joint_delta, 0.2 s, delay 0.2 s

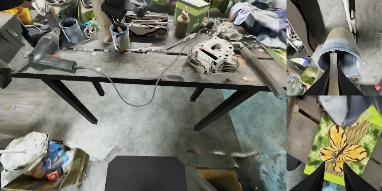R joints -82 67 85 -38 -82 58 64, 573 -609 111, 26 13 -96, 50 -87 2, 32. L joints 92 -13 -102 45 56 -71 -59, 710 137 97, 18 18 -97, -95 30 -12, 14. Torso joints 12. Base. Camera 214 22 394, 50 1 -87, 2 -100 0

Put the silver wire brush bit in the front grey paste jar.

R500500500500500500500501 L482500506501469509520486 B500500500
